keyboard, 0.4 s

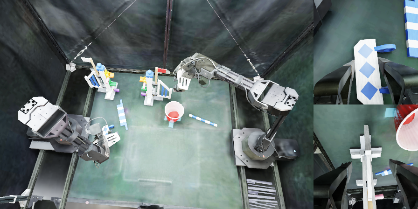R 105 809 477, -25 97 3, -14 0 -99, 60. L -260 969 272, -16 71 69, 91 -16 38, 37. Camera 984, 1 91 42, 100 -1 0

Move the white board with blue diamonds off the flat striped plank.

R> r3 w1 L> r1 x37
